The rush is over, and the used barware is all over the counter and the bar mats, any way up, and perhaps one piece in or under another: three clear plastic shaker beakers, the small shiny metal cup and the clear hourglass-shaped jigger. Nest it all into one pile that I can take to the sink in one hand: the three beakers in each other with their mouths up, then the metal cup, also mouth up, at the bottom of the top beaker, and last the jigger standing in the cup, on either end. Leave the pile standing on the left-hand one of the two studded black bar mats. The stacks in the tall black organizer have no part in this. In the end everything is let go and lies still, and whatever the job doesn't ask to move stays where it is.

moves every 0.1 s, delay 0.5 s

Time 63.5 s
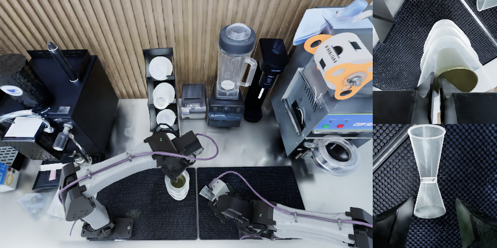C557 R527723299456575550569493572053 L482688314513598515570501429005

R507490492497497494490 L500497499
R509474489490500495490 L492488495499500503500
R510461487483504496490 L484480491496500507500
R502447489476511503490 L488463494497500506500
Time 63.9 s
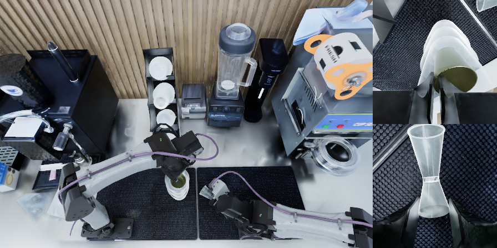C557 R527723299456575550569493572042 L482688314514598515570501429011

R498444489471516506490 L493452497498500504500
R497446489468519507490 L488457513497496493500
R496449488466519507490 L479471526494493484500
R494450488466520508490 L452486536493485483500
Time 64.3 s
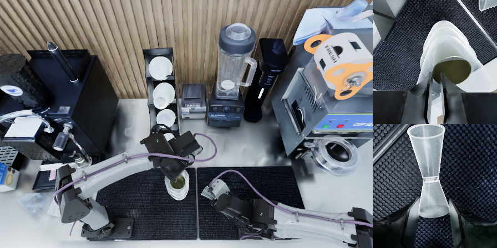C557 R529721298460578548569491572042 L482687314516597517570501429011

R491447488467521509490 L437486538495480481500
R486446488467521509490 L431478524501477487500
R482445489467522510490 L430472514504475494500
R475445490466523510490 L436470512507475502500
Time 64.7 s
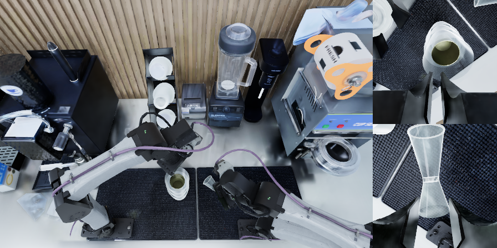C557 R529699301464585538583511554042 L481671316523595520572497431011

R470444490466524511490 L438471512507474508500
R461445490466524511490 L455481528506477511500
R455445489465525511490 L470492539503480512500
R448447489465524512490 L486505541498486510500
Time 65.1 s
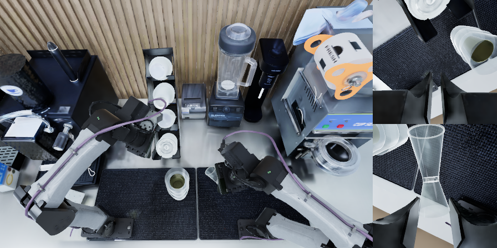C557 R527683304466591524592528527042 L457665328529592527589485456011

R443449489465523512490 L495513539495490508500
R443457488464521511490 L497511525496494505500
R445463489464520511490 L497503514498496502500
R453473490463519510490 L497498508500497500500
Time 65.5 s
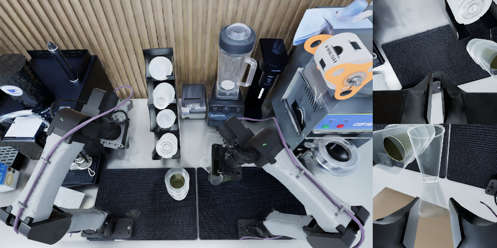C557 R517665307461592510592540495042 L440656333517589543597493478011

R458479491463517509490 L498498507500497500500
R463487493463516509490 L498501506
R466492495464515509490 L498501506
R472499496465514509490 L498501506
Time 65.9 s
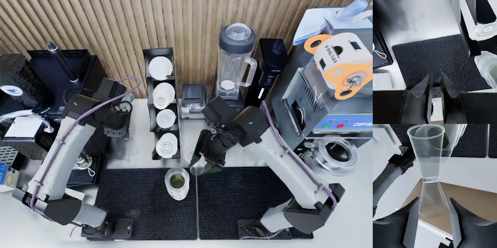C557 R501651309452587497582544463042 L439659342506591541599500485011

R474506498465513508490 L499502504
R478508501469512507490 L500502501
R481504502473511507490 L500502499
R485502500478508505490
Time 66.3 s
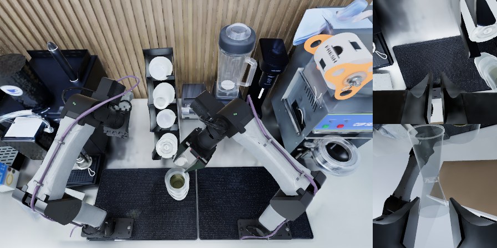C557 R490648309445581482570533437042 L438658343506591542599499487011

R490502497481506504490
R492498496486503504490
R493497496489501504490
R493492496492500505490
